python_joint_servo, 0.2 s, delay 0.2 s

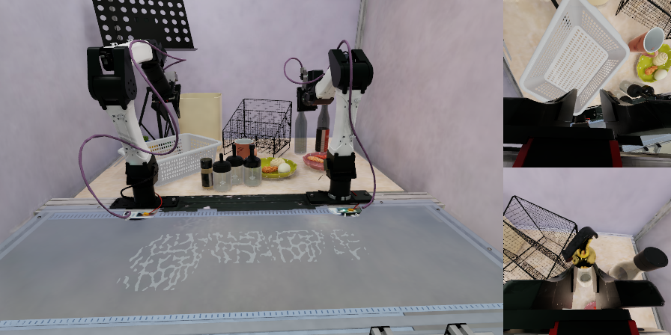R joints 4 85 52 24 -1 -1, 472 -271 216, 98 9 -18, 9 -100 2, 26. L joints -5 70 78 -65 8 -3, 263 257 234, 52 -20 -83, -11 -98 16, 46. Camera -816 3 429, 93 -3 -36, -4 -100 -1
right.servo_j([0.063, 1.478, 0.910, 0.413, -0.023, -0.025])
right.gripper.move(0.026)
left.servo_j([-0.086, 1.218, 1.359, -1.134, 0.144, -0.060])
left.gripper.move(0.046)

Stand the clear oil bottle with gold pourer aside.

right.servo_j([0.059, 1.471, 0.882, 0.447, -0.003, -0.001])
right.gripper.move(0.000)
left.gripper.move(0.045)
